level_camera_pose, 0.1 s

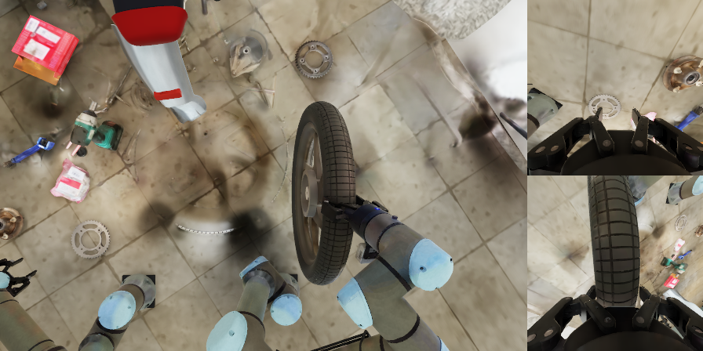R 212 805 -34, -26 90 34, -96 -28 0, 88. L -848 1195 -299, 28 91 29, -72 0 69, 64. Camera 1374, 2 100 3, 100 -2 0
R553701242474590534404472500088 L288799175528591529428500569064

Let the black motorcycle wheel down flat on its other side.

R552701242487593534401486500088
